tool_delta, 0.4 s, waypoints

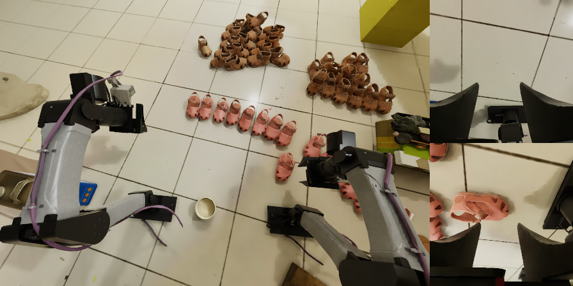R 336 616 86, 13 99 -2, -10 -1 -99, 62. L -325 500 251, 4 89 45, 100 0 -10, 68. Camera 728, -4 94 34, 100 4 0

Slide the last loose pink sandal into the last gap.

R486508498508515460492 L500500500500500500501
